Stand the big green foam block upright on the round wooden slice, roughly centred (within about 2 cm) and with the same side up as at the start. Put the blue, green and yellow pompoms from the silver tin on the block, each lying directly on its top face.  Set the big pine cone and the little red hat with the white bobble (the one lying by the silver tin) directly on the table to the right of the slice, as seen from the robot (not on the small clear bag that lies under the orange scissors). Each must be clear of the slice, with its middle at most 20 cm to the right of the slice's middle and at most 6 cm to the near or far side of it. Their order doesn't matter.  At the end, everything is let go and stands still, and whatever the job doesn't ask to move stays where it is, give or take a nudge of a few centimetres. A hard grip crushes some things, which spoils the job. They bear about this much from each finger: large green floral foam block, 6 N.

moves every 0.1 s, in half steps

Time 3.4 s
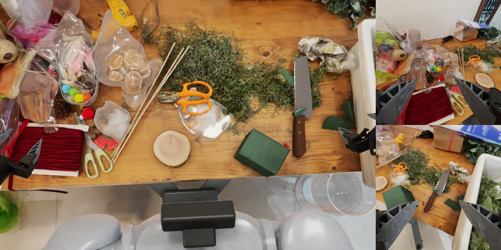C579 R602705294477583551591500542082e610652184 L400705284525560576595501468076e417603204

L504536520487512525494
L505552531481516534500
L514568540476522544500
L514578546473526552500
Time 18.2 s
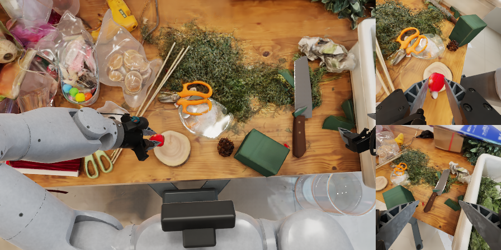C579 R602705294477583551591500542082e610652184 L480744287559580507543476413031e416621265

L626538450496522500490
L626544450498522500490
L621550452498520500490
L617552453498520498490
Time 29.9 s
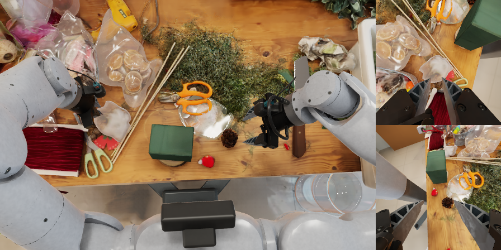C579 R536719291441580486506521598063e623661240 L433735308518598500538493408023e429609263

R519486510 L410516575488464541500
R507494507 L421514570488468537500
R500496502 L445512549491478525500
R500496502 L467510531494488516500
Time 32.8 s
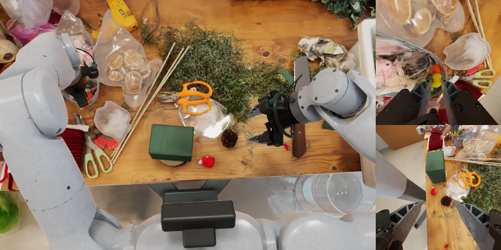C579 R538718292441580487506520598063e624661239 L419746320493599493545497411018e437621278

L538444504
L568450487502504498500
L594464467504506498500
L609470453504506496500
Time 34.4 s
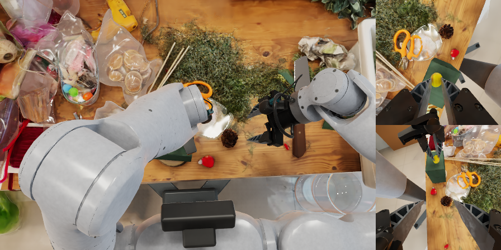C579 R538718292441580487506520598063e624661239 L495728289500600501534501406018e469599254

L507536493
L498520500500500500519e489512525
L498506500500498500519e484504515
L500500498500500500511
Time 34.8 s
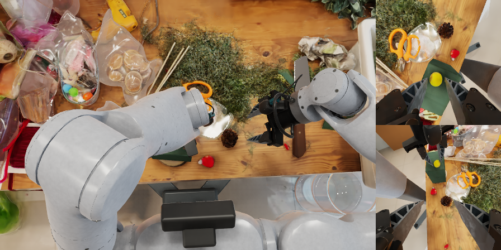C579 R538718292441580487506520598063e624661239 L496732288500600501534500406036e469601257

hold
hold
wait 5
R500504500500500498513 L500484502
R500508500502498498513 L500470502
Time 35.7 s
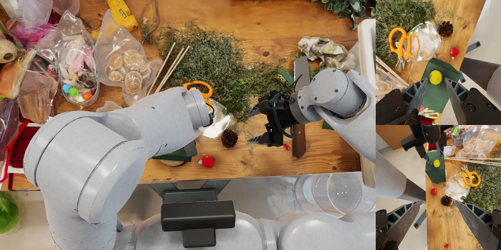C579 R538718292442580487506520598071e624661239 L495730288499600500533501406036e469600256

R498518500506498497507 L485460511502494500494
R498526498507498493500 L466460517506488503494
R499536494509496491500 L430484533511476507500
R497544494511494489500 L403508545513468509500
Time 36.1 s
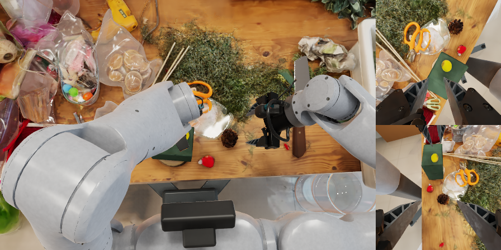C579 R538724292446584492505512599075e624661239 L485725293495600506544507411031e465597252

R495552491513494487500 L385520549515464512500
R495558491518492486500 L379524548515462514500
R495562487518492486500 L377526546515462514500
R493562485516492485500 L379526548515462514500
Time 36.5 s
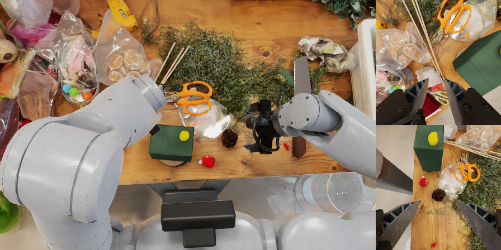C579 R538734292455589502502499600075e623662239 L464729302485598514562521424031e464598255

R495556487513492487500 L379526548515462514500
R495550487511494487500 L378526550515462512500
R495540489509496491500 L377526548515462512500
R495532489507494493500 L377526548515460514500
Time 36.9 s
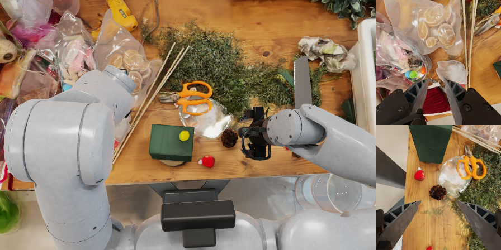C579 R537744291463592510497488599075e623663242 L436734314469593520579537450031e460605265

R499522492505496494500 L387526545513464511500
R497514494 L397524542513468511500
R498508496 L425518529509478507500
R500506498 L454514518506486505500
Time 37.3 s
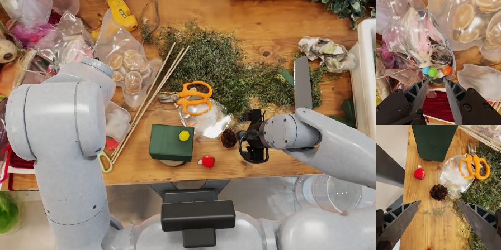C579 R537746291464593511495487599075e623664243 L418738321459589520584545469031e456611273

R500504498 L479506508504494502500
L494504503
hold
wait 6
R498512504
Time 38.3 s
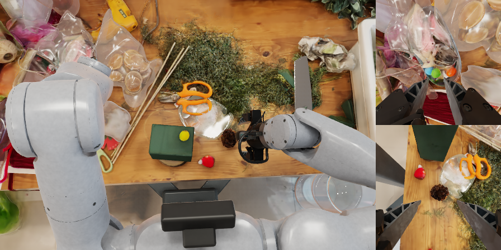C579 R537747291465593511495487599075e622664244 L416738322458589520584546471031e455612274

R491524505
R483544504
R476560504
R478558500
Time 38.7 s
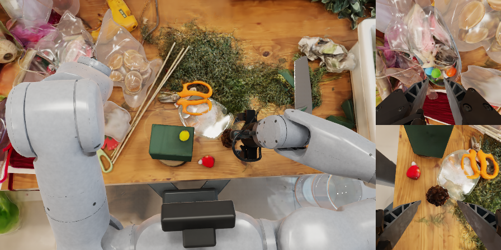C579 R534756293465593512496486599075e620667250 L416738322458588520584546471031e455612274

R480548498
R484536500
R486530499
R492516499500500500471
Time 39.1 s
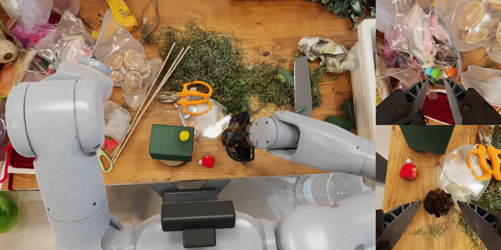C579 R531763293465593511496486599069e618670255 L416738322458588520584546471031e455612274

R496506498500500500471
R498500498500500500484
R500500498500500500485
R500500498498500500485
R498500498498500500485
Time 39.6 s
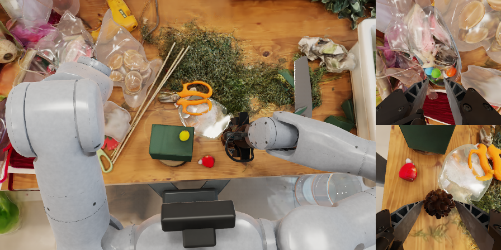C579 R531763293465593511496487599062e618670255 L416738322458588520584546471031e455612274

hold
hold
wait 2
R503496490
R504492482
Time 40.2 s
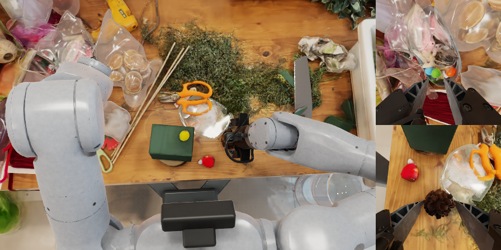C579 R531763291465593510496488599062e618670255 L416738322458588520584546471031e455612274

R497490470
R490492463
R489502467
R494510475
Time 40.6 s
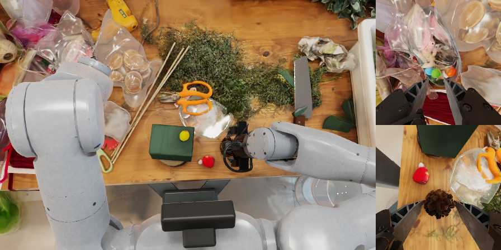C579 R530762285465593510496487599062e619670253 L416738322458588520584546471031e455612274

R499506488502500500516
R498502496502500500516
R500500500500500500512
hold
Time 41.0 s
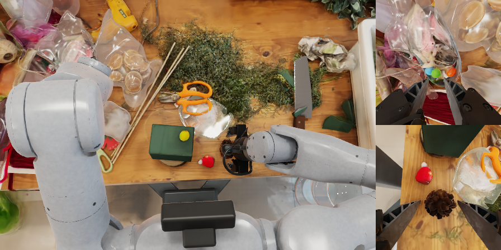C579 R530763284465593510496488599077e619671253 L416738322458588520584546471031e455612274

hold
R500498504
R500498504
R504484502
R506470499
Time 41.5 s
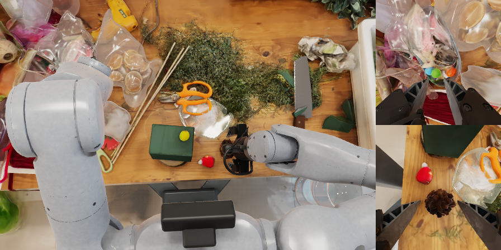C579 R530761283465593510495488599077e620669251 L416738322458588520584546471031e455612274

R518434500500500502500
R528408501500502504500
R542388520497510512500
R552380527492514517500
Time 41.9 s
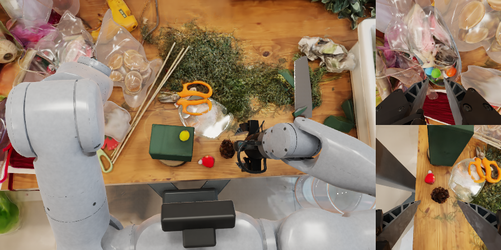C579 R535743283459591505498493600077e623663238 L416738322458588520584546471031e455612274

R557384538492516517500
R555392538492518517500
R539426530495514512500
R528454521499508506500
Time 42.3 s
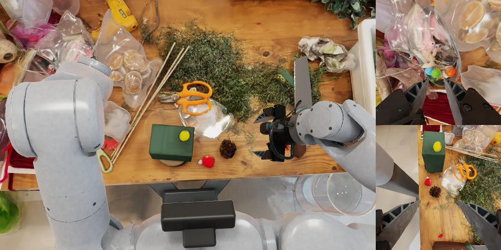C579 R544725288451587504507500600077e625661225 L416738322458588520584546471031e455612274

R513478507
R506492505
hold
hold
L494514503498502502500
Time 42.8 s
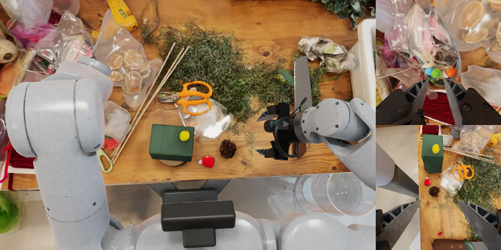C579 R545723288450587504508500600077e625661224 L416739322458588520584546471031e455613275

L487528507495504506500
L483538506495502506500
L481542508497502506500
L481536506
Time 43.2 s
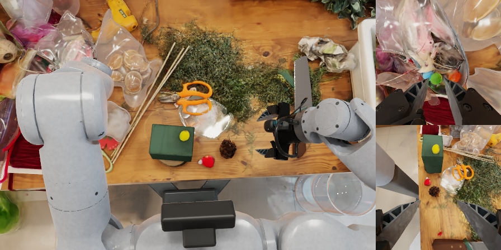C579 R545723288450587504508500600077e625661224 L413746324455587519581549468031e455619279

L486530503
L492514501498500500480
L498506500498500500480
L500500500500500500489
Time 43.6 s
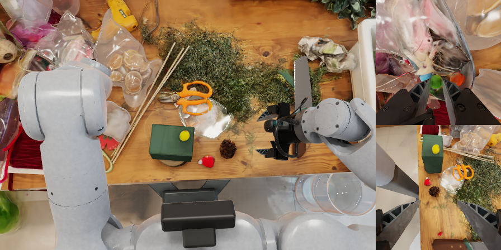C579 R545723288450587504508500600077e625661224 L411749325455587519581549468022e454621281

L500500498500500500490
L500500498500500500490
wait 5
L508486497500500500508
L517472494
L540454486498504498500
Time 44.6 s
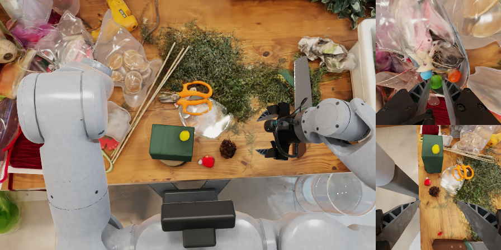C579 R545723288450587504508500600077e625661224 L414745323455588518581548467022e455618278

L559442476496508496500
L590448461491520489500
L612462447488528483500
L621468440486532482500
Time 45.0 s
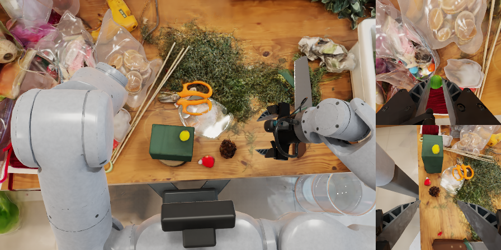C579 R545723288450587504508500600077e625661224 L433736314466593517579538452022e460607268

L621468440484532482500
L623468440484532482500
L620468442486532482500
L621468440486532482500
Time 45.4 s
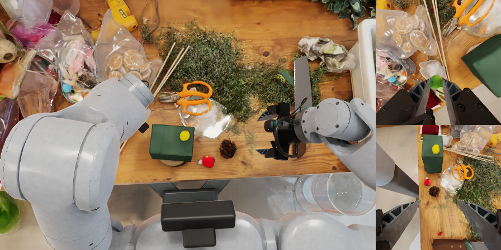C579 R545723288450587504508500600077e625661224 L457731301482598512570521431022e463599257

L621468440486532482500
L620468442486532482500
L618470441484532482500
L593496455487524485500
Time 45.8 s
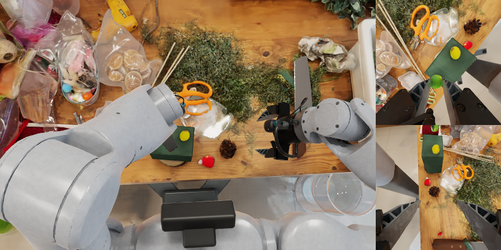C579 R545723288450587504508500600077e625661224 L481725289496600503555505416022e463596250

L569520469493518489500
L534536479494510495500e523516528
L511538491
L500524498498500500514
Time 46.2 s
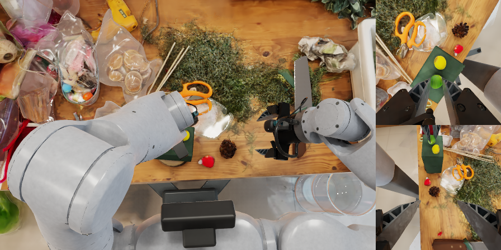C579 R545723288450587504508500600077e625661224 L488731286500600501550501413025e466598254

L500508498498500500514
L500502502500500500509
hold
hold
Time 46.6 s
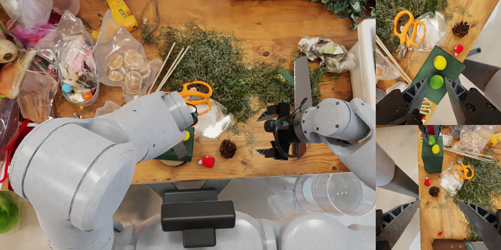C579 R545723288450587504508500600077e625661224 L487732286500600500550500413036e466598254

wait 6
L500484500
L500468500
L483460510504498500493
L464460519508498501493
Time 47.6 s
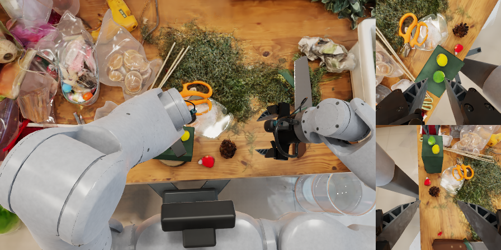C579 R545723288450587504508500600077e625661224 L485726287499600502550502413031e464596251

L428484533514496503500
L403508545518494506500
L385522545517492508500
L381524546520492506500
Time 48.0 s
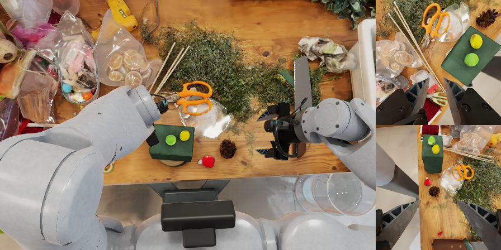C579 R545723288450587504508500600077e625661224 L465727297495599516551516416029e458596251

L379526546520492506500
L377528546518492506500
L377528546517490508500
L377526548519490508500e472526543
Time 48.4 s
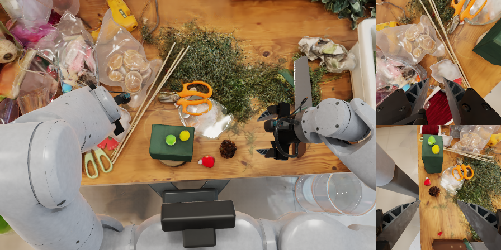C579 R545723288450587504508500600077e625661224 L441732308489595530553531422029e450599257

L379528548520492506500
L375528548518492506500
L383526545518492506500
L393524542518492506500
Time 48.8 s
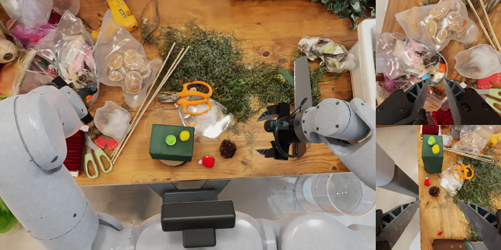C579 R545723288450587504508500600077e625661224 L417736319483589543555545429029e443606265

L425520527510494505500
L452514515506496503500
L481506508
L492502499
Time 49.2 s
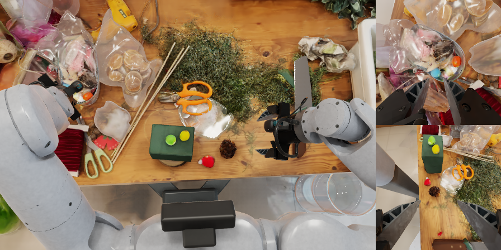C579 R545723288450587504508500600077e625661224 L408739322481586547555549432029e438610269

hold
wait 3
L497512508502502498500
L494526516507504495500
L490538517507502495500
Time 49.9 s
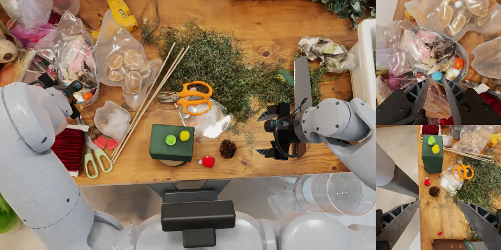C579 R545723288450587504508500600077e625661224 L408741325484585550555550433029e436613271

L488544517504500496500
L494536518
L497530514
L499516508500500500482
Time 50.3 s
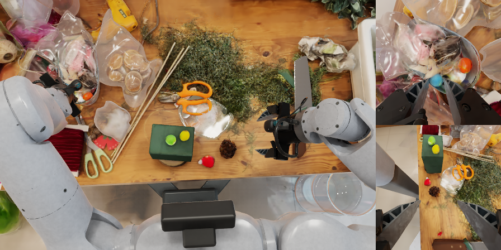C579 R545723288450587504508500600077e625661224 L406748328485585551555550434026e433619274

L500506500500500500482
L500500498500500500489
L502500498498500500489
L502500498498500500489
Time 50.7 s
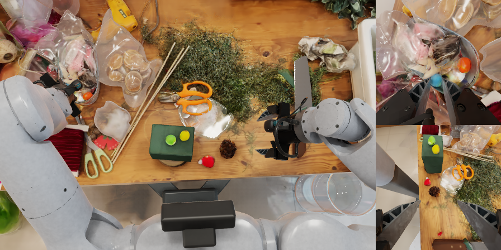C579 R545723288450587504508500600077e625661224 L406748328485585551555550433022e433619275

hold
hold
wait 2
L505486492500500500508
L510474483
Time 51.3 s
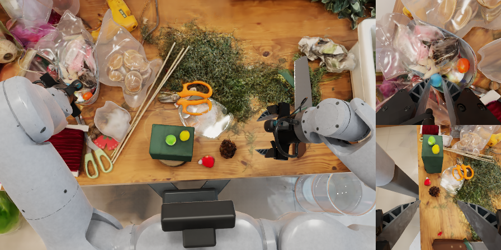C579 R545723288450587504508500600077e625661224 L407746327485585551555550433023e434617273

L532456465498502500500
L551444451494504499500
L584450442484508498500
L607462438478512498500
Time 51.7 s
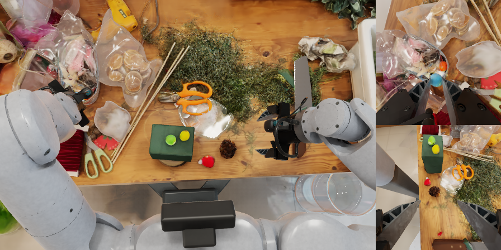C579 R545723288450587504508500600077e625661224 L420737316487589543554543427023e441606265

L621466438476516496500
L619468436476516496500
L619466438476516498500
L619468438474516497500
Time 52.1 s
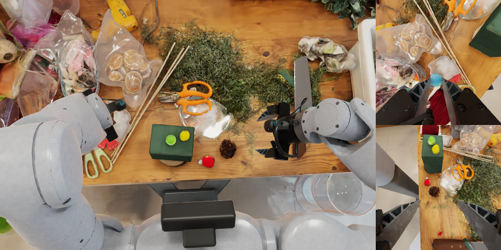C579 R545723288450587504508500600077e625661224 L444731302494596526547526416023e453598254

L619468439476516496500
L619468439476516496500
L617470437476516498500
L617472439478516498500
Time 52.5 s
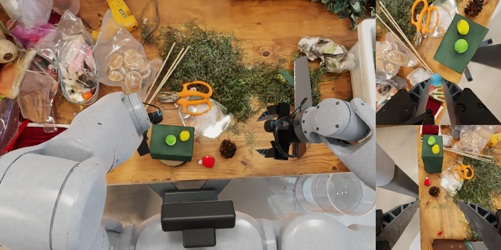C579 R545723288450587504508500600077e625661224 L468726288498600508539508408023e461594246

L591498455482514496500
L565522470488510497500
L532536479492504499500
L511538491
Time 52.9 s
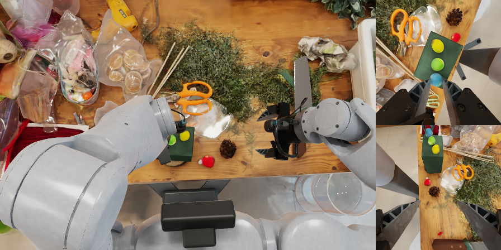C579 R545723288450587504508500600077e625661224 L479729283500600501534501406023e466595248

L500524496498500500514
L498508498498500500514
L500502502500500500508
hold
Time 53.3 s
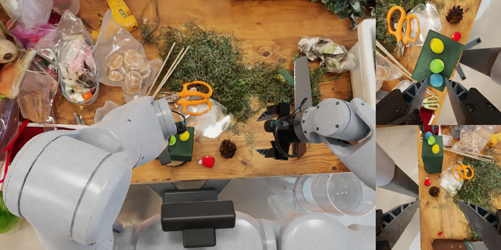C579 R545723288450587504508500600077e625661224 L480731283500600501534501406035e466596250

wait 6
L500484500
L500470500
L481440506
L463418510
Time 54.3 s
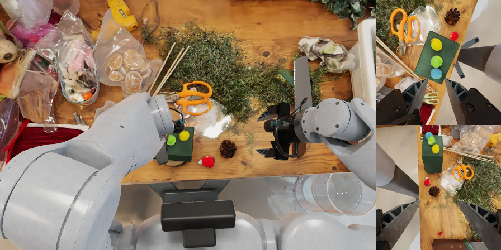C579 R545723288450587504508500600077e625661224 L477723283499600499533499406035e463594244

L442414520
L431422525
L446446519
L467464513
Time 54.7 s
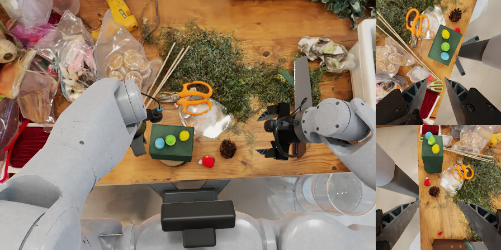C579 R545723288450586504508500600077e625661224 L466710286500600500533500406035e454590233

L485482505
L496492504
hold
hold
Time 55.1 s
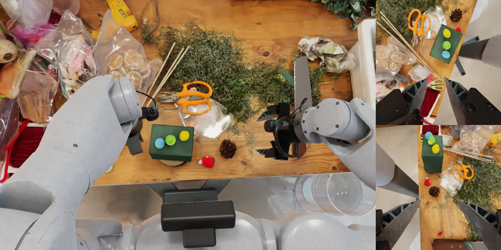C579 R545723288450586504508500600077e625661224 L465709287500600501534501406035e453590232

hold
hold
hold
hold
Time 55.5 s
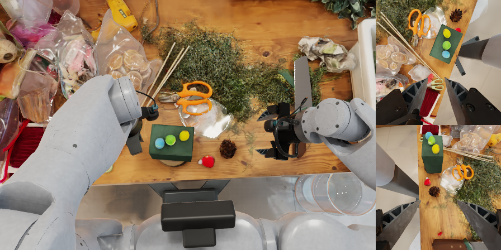C579 R545723288450587504508500600077e625661224 L465709287500600501534501406035e453590232

hold
hold
hold
hold
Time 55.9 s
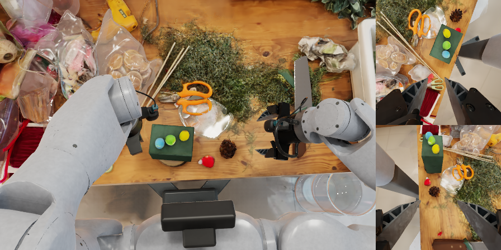C579 R545723288450587504508500600077e625661224 L465709287500600501534501406035e453590232

hold
hold
hold
